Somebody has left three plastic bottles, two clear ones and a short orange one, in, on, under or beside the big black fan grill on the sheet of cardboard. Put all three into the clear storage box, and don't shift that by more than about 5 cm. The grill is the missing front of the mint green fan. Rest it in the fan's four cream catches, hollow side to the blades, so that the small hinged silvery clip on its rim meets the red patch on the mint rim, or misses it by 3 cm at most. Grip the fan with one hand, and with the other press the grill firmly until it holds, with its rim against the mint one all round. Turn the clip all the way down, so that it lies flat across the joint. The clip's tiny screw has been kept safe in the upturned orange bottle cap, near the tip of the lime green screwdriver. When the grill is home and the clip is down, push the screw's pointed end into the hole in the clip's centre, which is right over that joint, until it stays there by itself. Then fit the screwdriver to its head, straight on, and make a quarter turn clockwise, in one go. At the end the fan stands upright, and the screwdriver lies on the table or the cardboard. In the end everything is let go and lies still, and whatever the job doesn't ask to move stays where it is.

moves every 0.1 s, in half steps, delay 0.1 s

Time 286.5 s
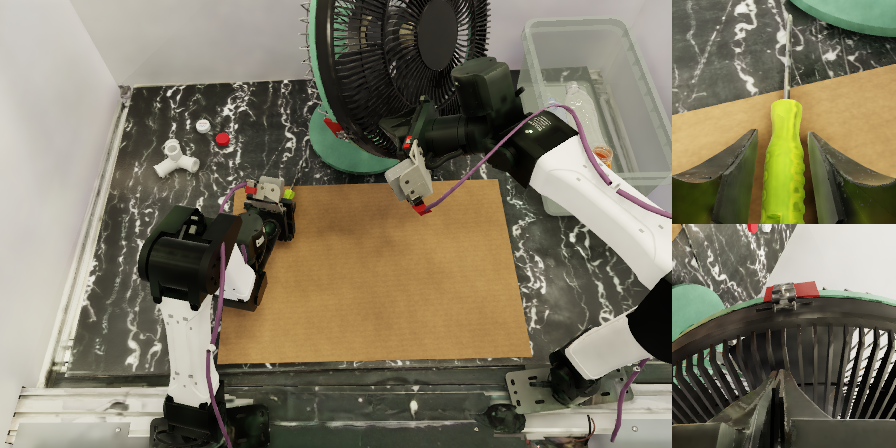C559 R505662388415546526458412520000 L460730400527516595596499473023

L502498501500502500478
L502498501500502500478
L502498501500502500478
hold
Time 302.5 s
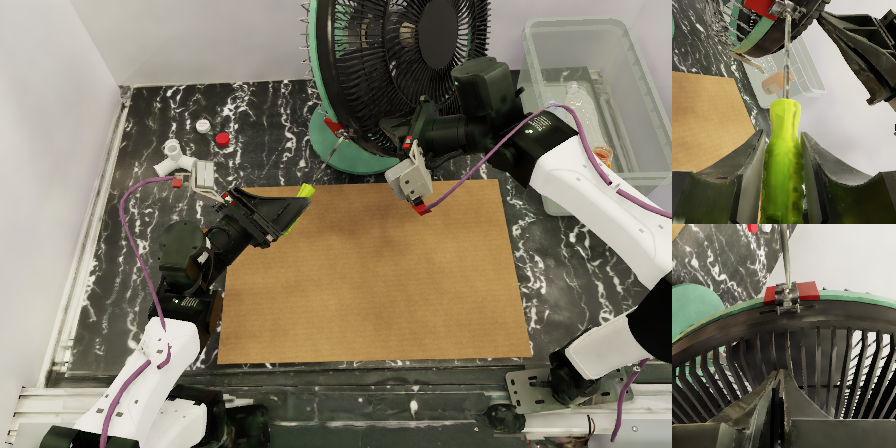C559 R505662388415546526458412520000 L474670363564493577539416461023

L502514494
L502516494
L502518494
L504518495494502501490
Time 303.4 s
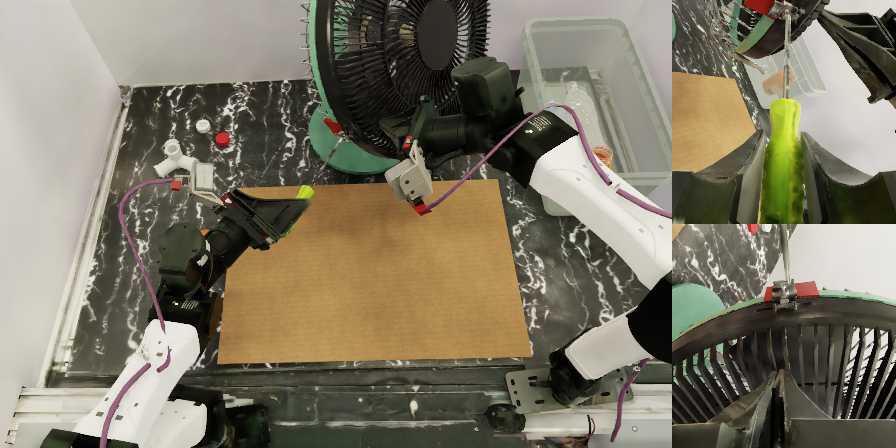C559 R505662388415546526458412520000 L474671362563493577539417461023

L501504498
L501504498
L500504500
L500504500
hold
L500504500
hold
hold
L501504498
L501504498
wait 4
L498504499
L500504497
L500504497
L503494497
L501486498
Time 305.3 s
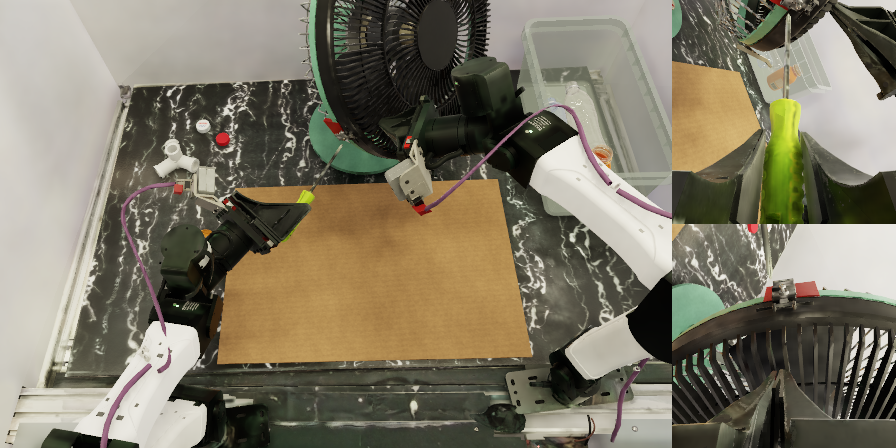C559 R505662388415546526458412520000 L474674362563497577540416464023

L500484500506500499490
L498484499506500499490
L498484499506500499490
L500486500
L501488498
L502490501
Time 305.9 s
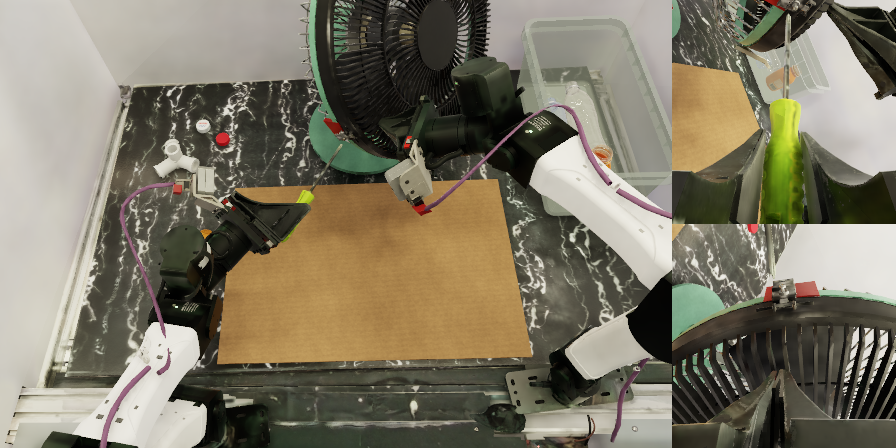C559 R505662388415546526458412520000 L474673362563496577539416463023

L502490501
L499492502
L499492502
L499492502
L502492501
L502492501
L502492501
L502492501
L499494502
L499494502
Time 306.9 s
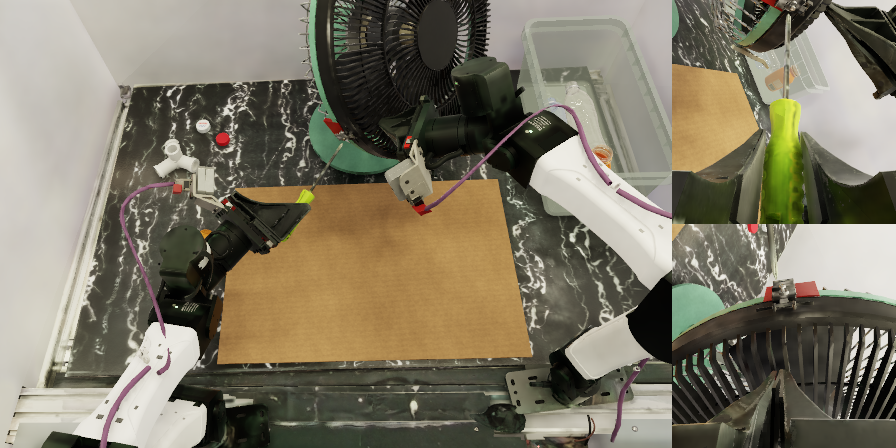C559 R505662388415546526458412520000 L474673362564495577539416462023

L499496502
hold
hold
hold
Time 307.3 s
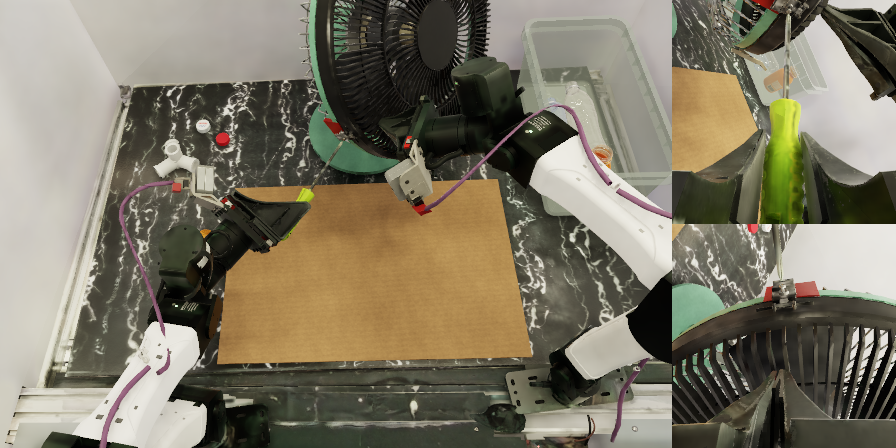C559 R505662388415546526458412520000 L474672362564494577539416462023

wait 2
L502500501
hold
L500500503
L499500504
L501500506
L502500504
hold
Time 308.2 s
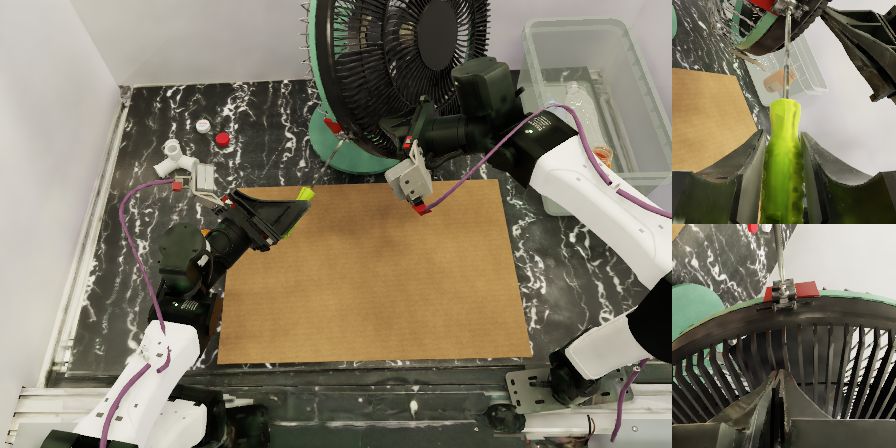C559 R505662388415546526458412520000 L474672362564495577539416462023

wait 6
L500500503
L500498503
L500496503
L499494504
L499494504503498500490
L499494504503498503490
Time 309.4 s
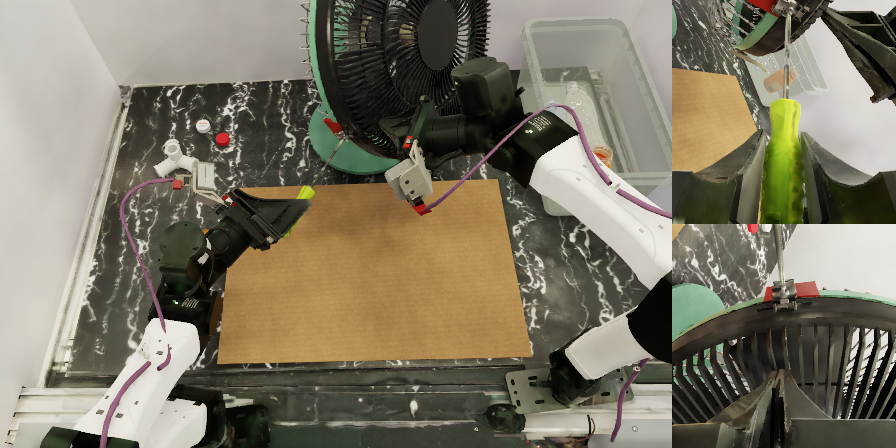C559 R505662388415546526458412520000 L474672363564495577539416462023

L497496503505498504490
L497496503505496507490
L497496503508496509490
L497498503508494512490
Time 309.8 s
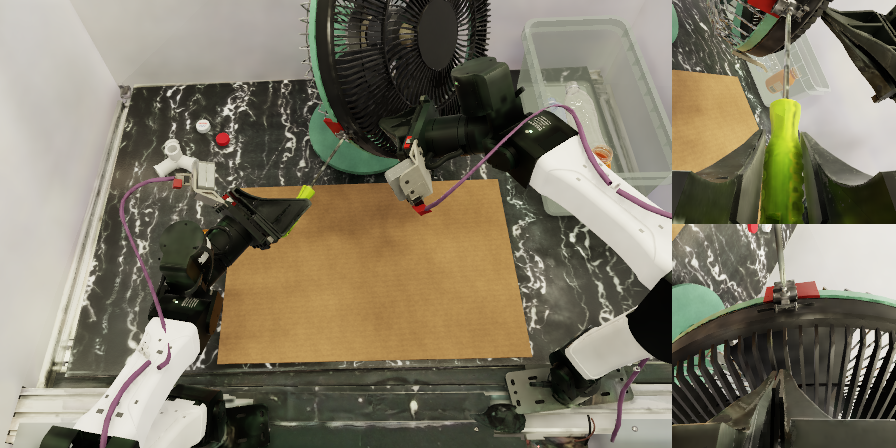C559 R505662388415546526458412520000 L474672363564495577541418460023

L497498503510494513490
L497496503509492515490
L496496502511492519490
L496496502512490520490
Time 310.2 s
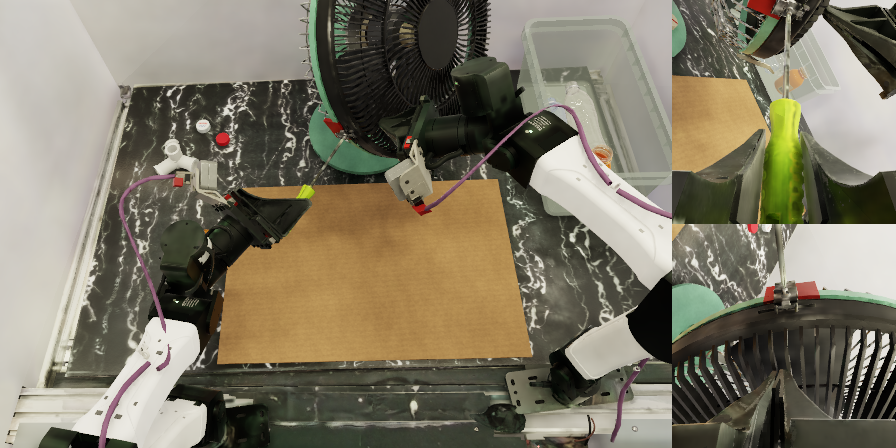C559 R505662388415546526458412520000 L474672363563495577547423457023

L496498502512490523490
L496498502514490524490
L496496502515488525490
L496496502517488527490
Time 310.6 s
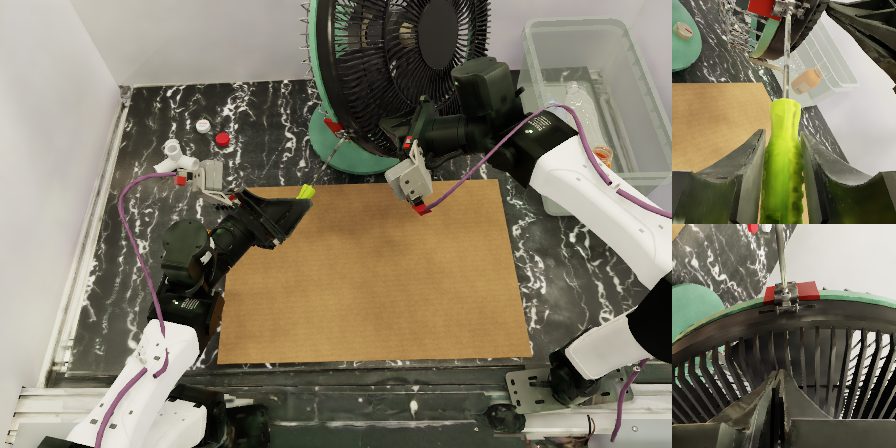C559 R505662388415546526458412520000 L475671363562497579556431454023

L494496501517488527490
L494496501517490527490
L494494501517490527490
L494494501517490527490
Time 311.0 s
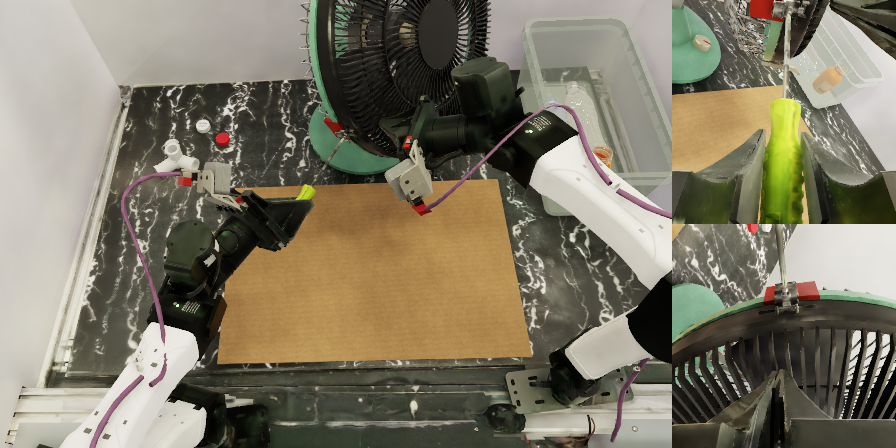C559 R505662388415546526458412520000 L475671363559498580565442451023

L494494501517490527490
L496494499517490527490
L497492500517490527490
L497492500517490527490
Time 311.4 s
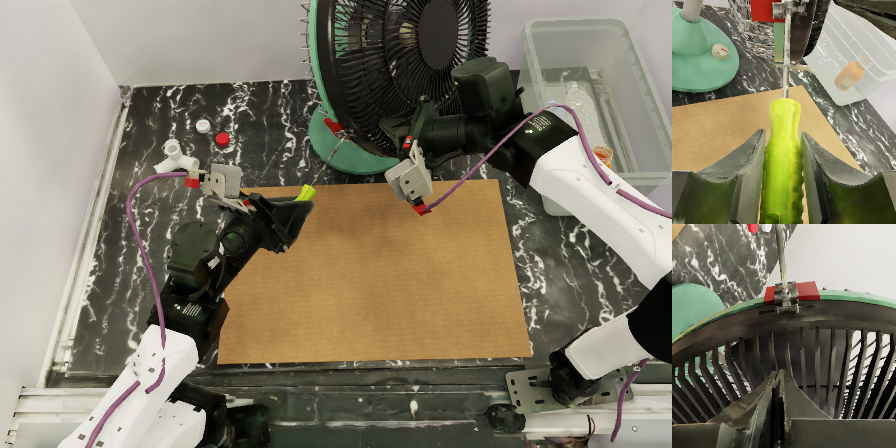C559 R505662388415546526458412520000 L475671362557499582573455449023

L496492499519490528490
L496492499520490526490
L496492499520490526490
L496492499518490525490
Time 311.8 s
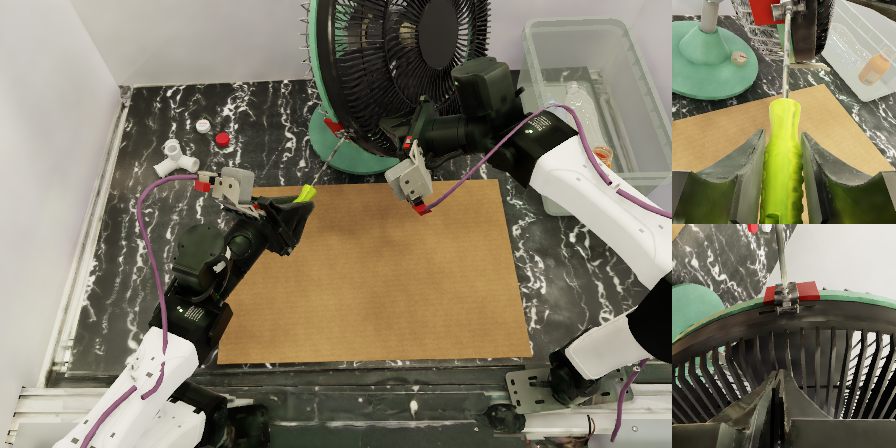C559 R505662388415546526458412520000 L476671362554500584580469448023

L496490499518490525490
L496490499518490525490
L496490499518492525490
L496490499518492525490
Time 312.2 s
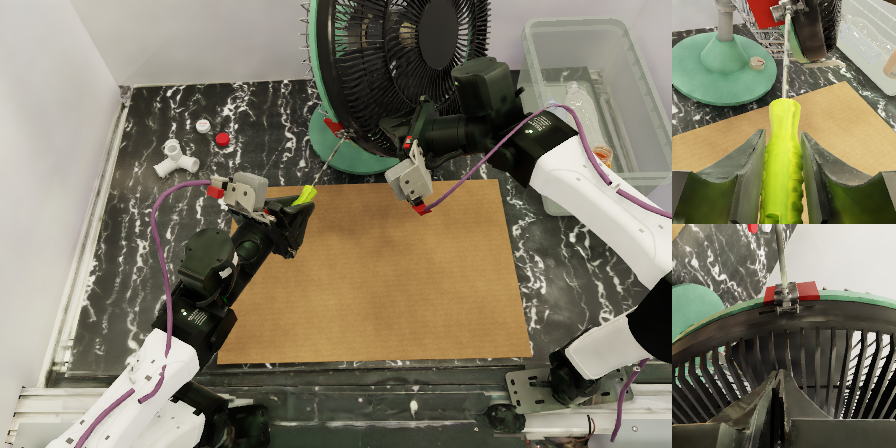C559 R505662388415546526458412520000 L476671362552500586584483449023

L496490499520492526490
L496490499520492526490
L497488497520492526490
L497488497518492525490
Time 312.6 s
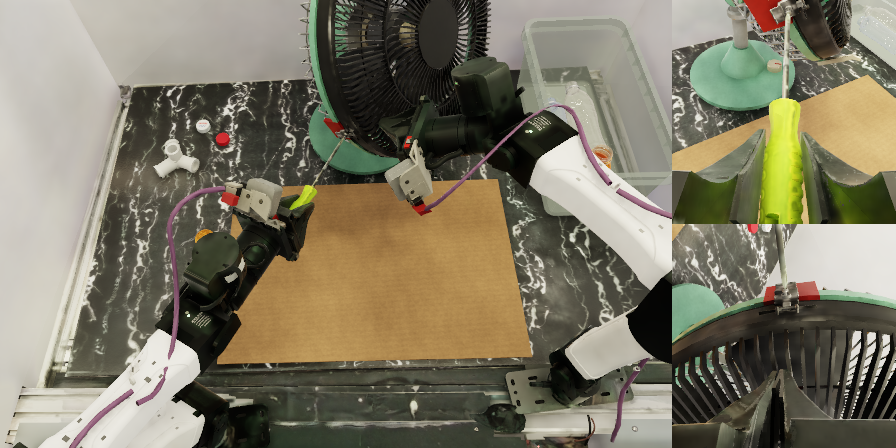C559 R505662388415546526458412520000 L476671362549499587587498451023

L498488499518492525490
L498488499520492524490
L498488499520492524490
L498488499520492524490
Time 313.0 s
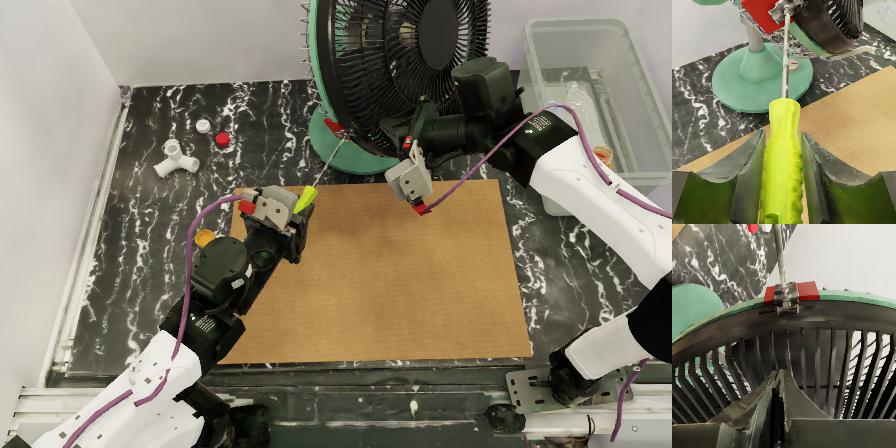C559 R505662388415546526458412520000 L477671361547499588587513453023

L497488500520492524490
L496490502522490523490
L496490502522490523490
L493496502520488524490
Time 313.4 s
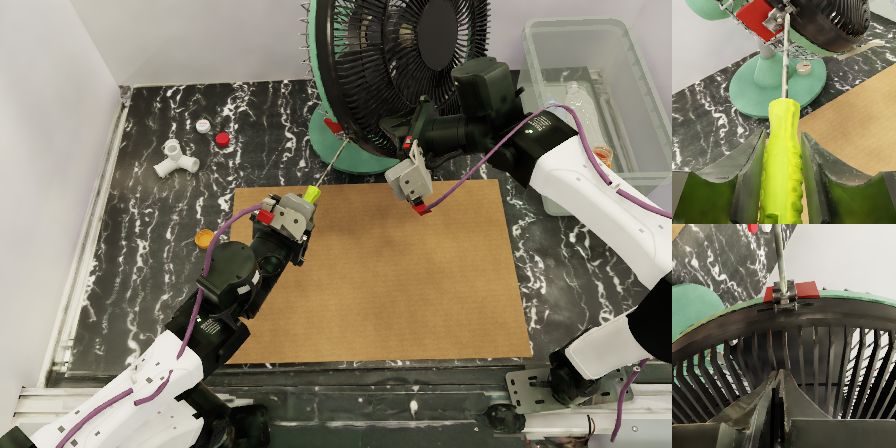C559 R505662388415546526458412520000 L479670361547496588585527456023

L489504501518488525490
L489510501515488525490
L489514501516488528490
L489520501513488529490
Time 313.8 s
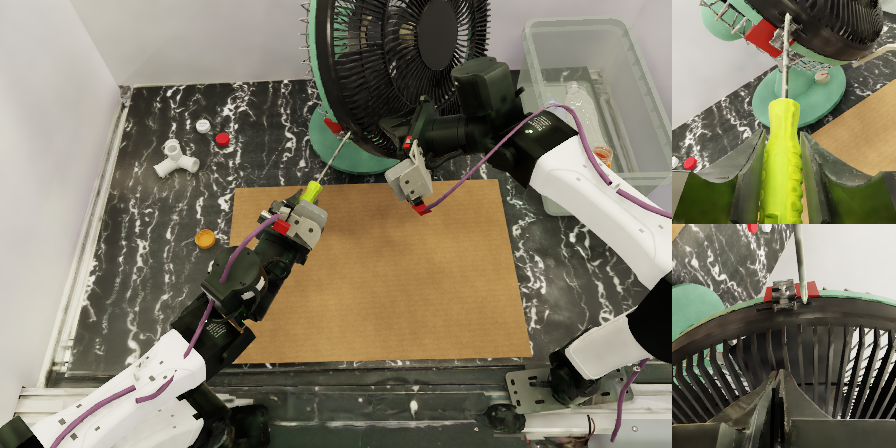C559 R505662388415546526458412520000 L479667360545492589583540461023

L490526500513486529490
L489530501513486529490
L490530500513488529490
L487530500513488529490
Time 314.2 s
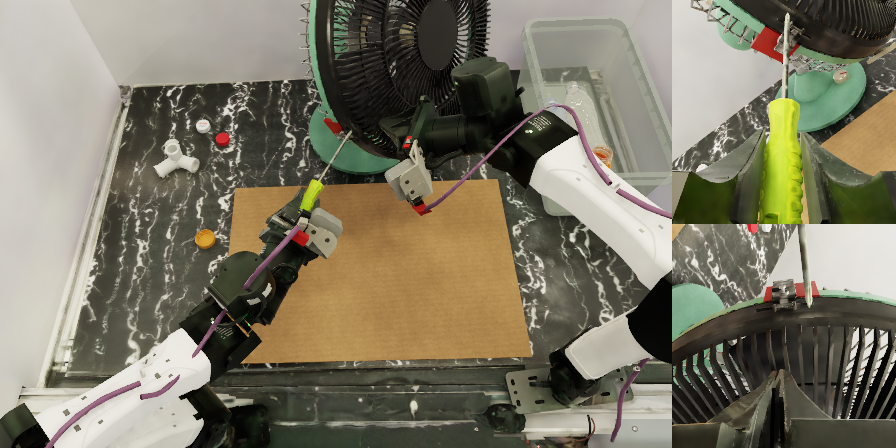C559 R505662388415546526458412520000 L480668360543491590579553467023

L487526500513488526490
L488526498511490524490
L491528498508490522490
L490528497506492521490
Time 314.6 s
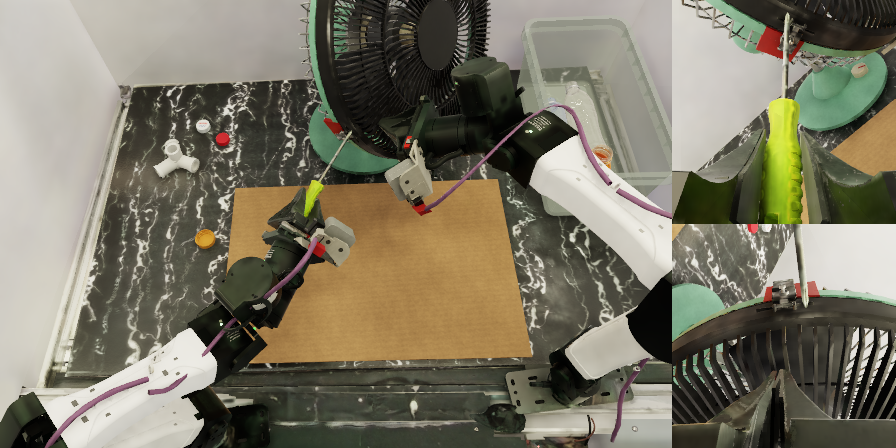C559 R505662388415546526458412520000 L480668361541489590573563474023

L491528498506492518490
L491530498505492517490
L491532498503494515490
L491532498501494514490
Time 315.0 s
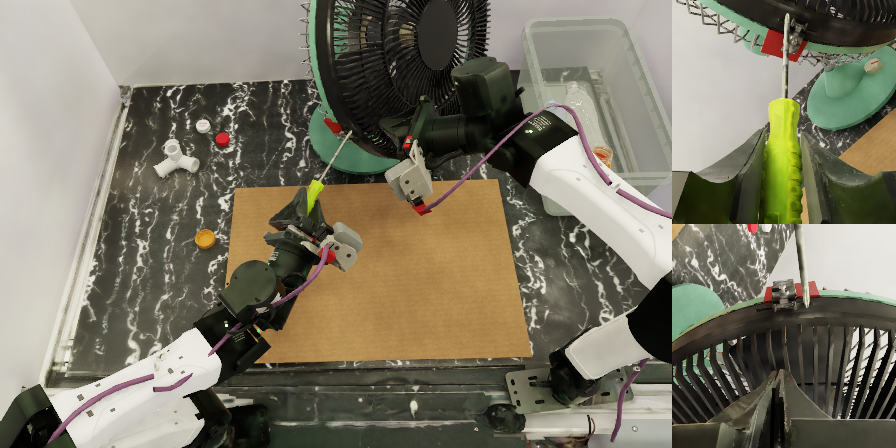C559 R505662388415546526458412520000 L481668360540488591570568478023

L490530497500496510490
L491530498498496509490
L493532497497498507490
L493532497496498505490
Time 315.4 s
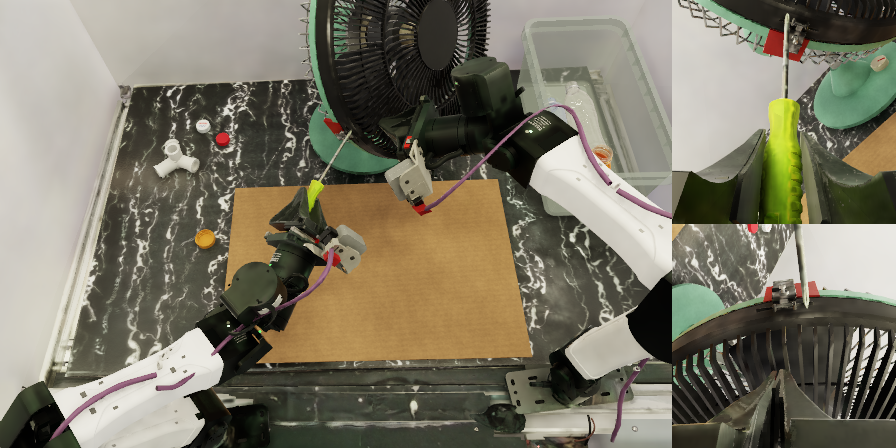C559 R505662388415546526458412520000 L480668361540487591568571480023

L493530497496498505490
L494516498
L498504499
L500496500
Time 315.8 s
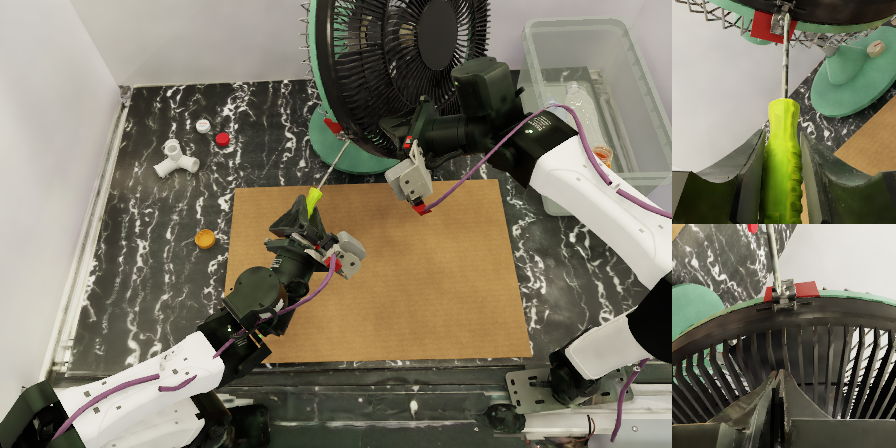C559 R505662388415546526458412520000 L479673360539490591566572479023

L500496500
hold
hold
hold
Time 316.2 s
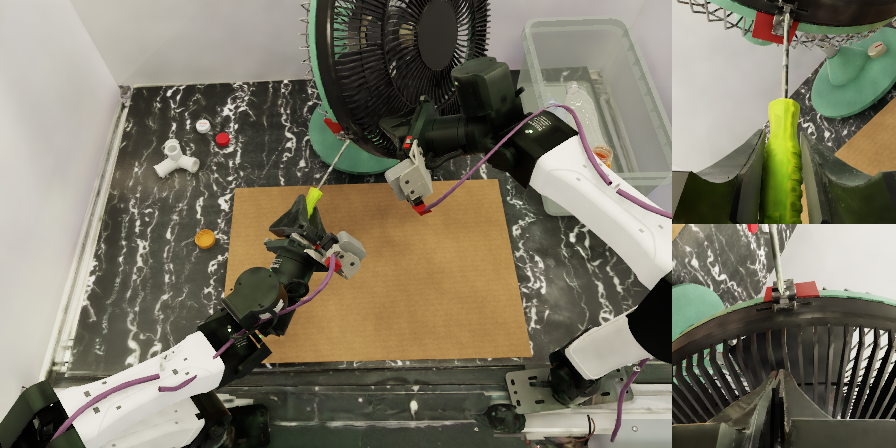C559 R505662388415546526458412520000 L479672360539490591566572479023

L495500493
L491502485
L484502485497502500490
L480504489496504502490
L480508499492508507490
L484518507490510510490
